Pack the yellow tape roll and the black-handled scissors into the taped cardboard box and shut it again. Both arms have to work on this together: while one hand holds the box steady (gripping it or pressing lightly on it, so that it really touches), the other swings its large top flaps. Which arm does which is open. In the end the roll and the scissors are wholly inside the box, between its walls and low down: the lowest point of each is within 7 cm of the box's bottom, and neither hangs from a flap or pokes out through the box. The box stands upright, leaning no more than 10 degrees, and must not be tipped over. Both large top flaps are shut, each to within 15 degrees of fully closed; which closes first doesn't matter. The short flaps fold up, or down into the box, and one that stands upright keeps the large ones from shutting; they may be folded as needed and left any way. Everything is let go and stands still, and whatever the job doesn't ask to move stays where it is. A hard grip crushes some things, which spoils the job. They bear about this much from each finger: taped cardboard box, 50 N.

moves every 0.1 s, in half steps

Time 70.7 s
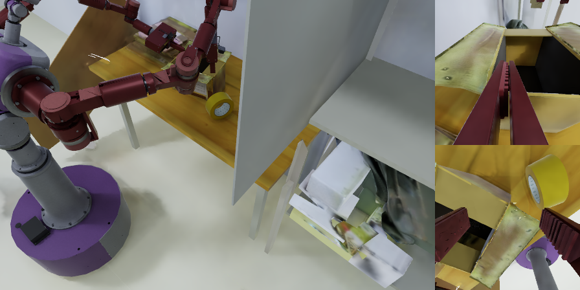C551 R498717531502600505506504400075e479664442 L460729581587531463460502408000e321655587 E500542

R539508417496458495500e530506424
R532508423497460497500e526506428
R527510430496466498500e519504436
R519508442497472500500e514504449
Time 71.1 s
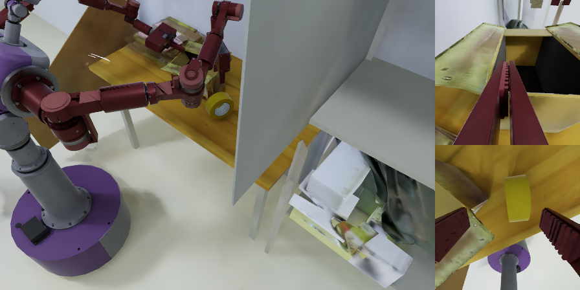C551 R504719516503600503535502406075e483665429 L460729581587531463460502408000e321655587 E500542

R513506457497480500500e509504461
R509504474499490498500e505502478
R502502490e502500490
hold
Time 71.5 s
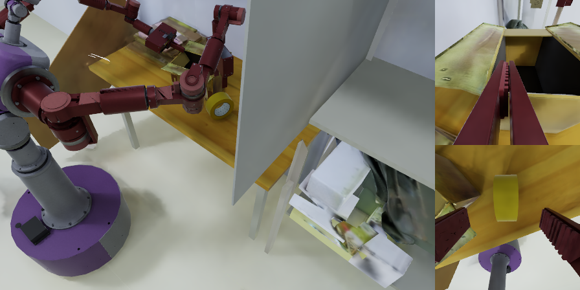C551 R506719511503600502541500409075e485666424 L460729580587531462460502408000e321655587 E500542

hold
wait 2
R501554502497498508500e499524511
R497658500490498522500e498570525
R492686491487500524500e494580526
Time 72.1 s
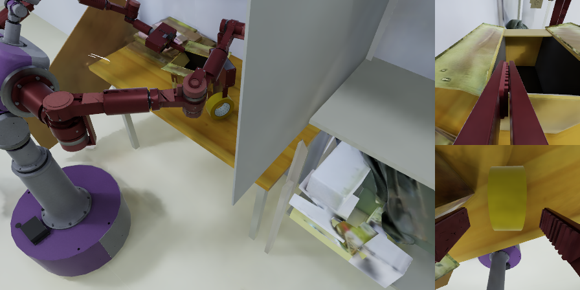C551 R506739511494600498542500409075e484672426 L461729580587531462460502408000e321655587 E500542

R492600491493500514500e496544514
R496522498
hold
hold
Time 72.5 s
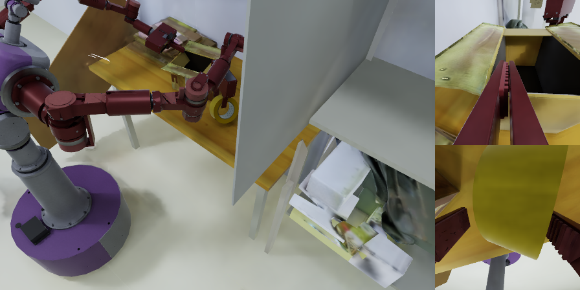C551 R505747510490599496542500409075e484678427 L461729580587531462460501408000e321655587 E500542

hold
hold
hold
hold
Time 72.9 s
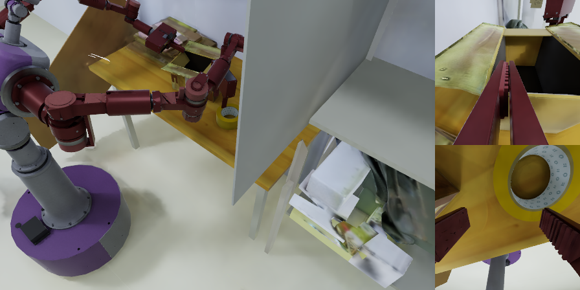C551 R505747510490599496542500409075e484678427 L461729580587531462460501408000e321655587 E500542

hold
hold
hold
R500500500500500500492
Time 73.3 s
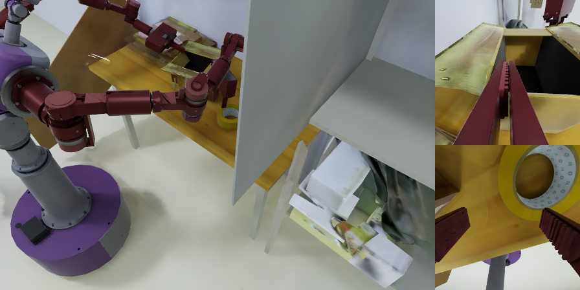C551 R505747510490599496542500409073e484678427 L461729580587531462460501408000e321655587 E500542

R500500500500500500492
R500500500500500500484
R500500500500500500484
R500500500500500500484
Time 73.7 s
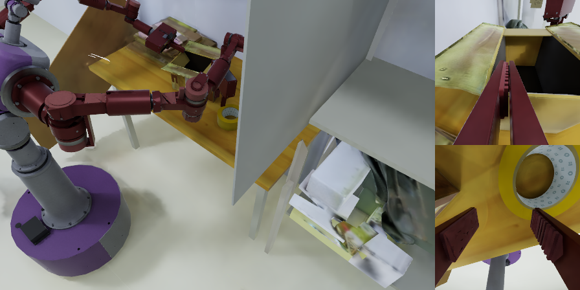C551 R505747510490599496542500409052e484678427 L461729580587531462460501408000e321655587 E500542

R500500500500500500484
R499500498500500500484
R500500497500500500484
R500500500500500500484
